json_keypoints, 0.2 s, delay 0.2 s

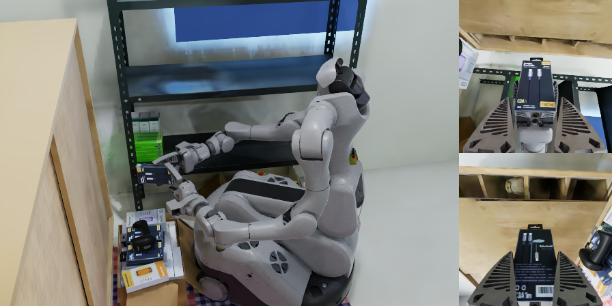R 626 115 538, 49 87 -5, -2 -5 -100, 98. L 569 120 539, 82 -58 0, 4 6 100, 110. Camera -219 1467 1710, 30 -77 -56, -93 -37 0
{"right": {"points": [566.6, 10.9, 544.2, 626.7, 117.9, 597.3, 624.7, 112.4, 479.3]}, "left": {"points": [471.4, 189.3, 539.5, 571.9, 123.6, 604.3, 566.5, 116.1, 474.4]}}

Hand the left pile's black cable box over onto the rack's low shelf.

{"right": {"points": [566.7, 10.8, 543.8, 626.4, 117.1, 578.9, 624.9, 113.2, 497.0]}, "left": {"points": [459.0, 216.6, 538.2, 559.2, 149.9, 603.4, 553.7, 143.2, 472.0]}}
